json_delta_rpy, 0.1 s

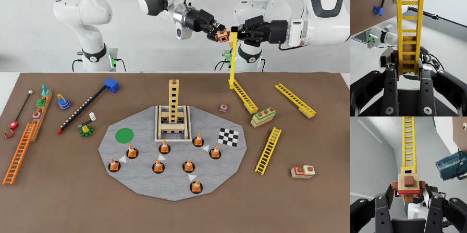R 306 163 359, 76 64 14, -21 44 -87, 53. L 318 198 371, -25 -95 -20, 25 -27 93, 32. Camera 1055 -45 890, -59 4 -81, 3 100 3

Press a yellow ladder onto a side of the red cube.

{"right": {"grip": 0.16}, "left": {"position": {"x": -1.0, "y": -0.5, "z": 0.2}, "rotation": {"roll": 0.7, "pitch": -1.4, "yaw": 0.1}, "grip": 0.01}}
